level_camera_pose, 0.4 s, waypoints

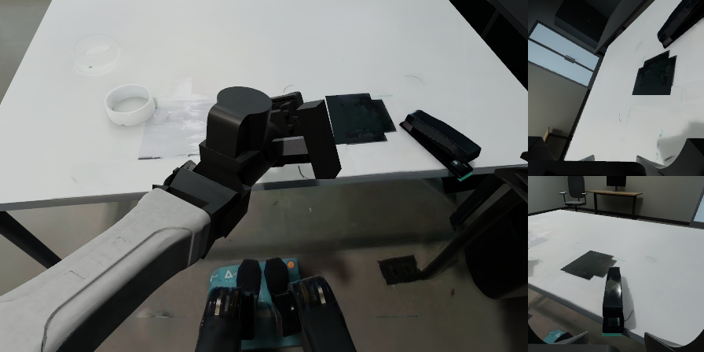R 441 437 353, -48 25 84, 86 -3 51, 68. L 27 388 401, 50 26 83, 34 82 -46, 50. Camera 521, 3 80 59, 100 -3 0
R610609338452525584586497551068 L507597350550526583534582454050

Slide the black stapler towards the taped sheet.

R610614338450526582586501552068 L517605356562527574508592461051
